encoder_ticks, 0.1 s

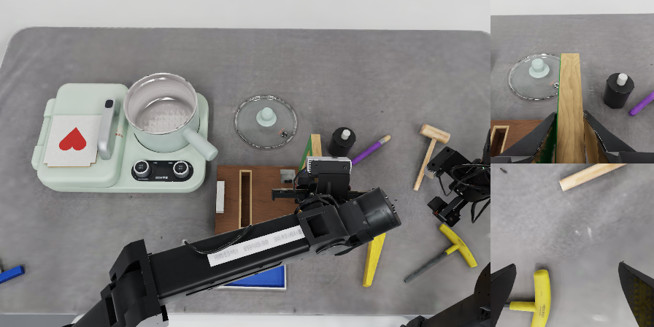R joints -26 97 71 -54 -4 -65, 307 -449 65, 9 -5 -99, 64 -76 10, 84. L joints -70 128 119 -49 -54 -53, 318 -135 193, 86 0 -51, 0 -100 0, 18. Camera 8 12 849, 44 -2 -90, 1 -100 3
1753,3156,2854,1430,2002,1308,84,1248,3500,3400,1490,1428,1448,18

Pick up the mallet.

1767,3145,2844,1475,2005,1198,84,1248,3500,3400,1490,1428,1448,0
